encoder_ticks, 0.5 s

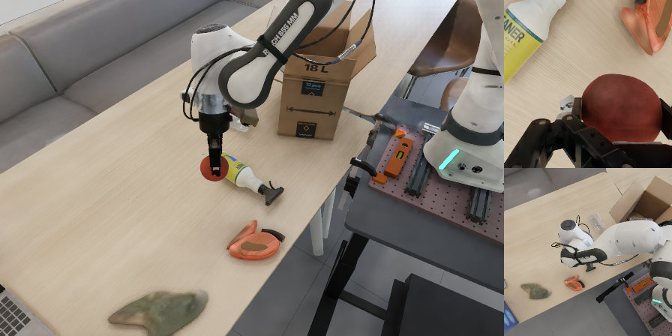R joints 21 38 12 -105 10 143 -13, 529 382 193, -11 21 -97, -56 79 24, 70. Camera 161 834 848, 33 -57 -75, -86 -51 1
2289,2477,2184,856,2167,3670,1906,70

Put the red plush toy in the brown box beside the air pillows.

2196,2273,2161,734,2195,3591,1888,31
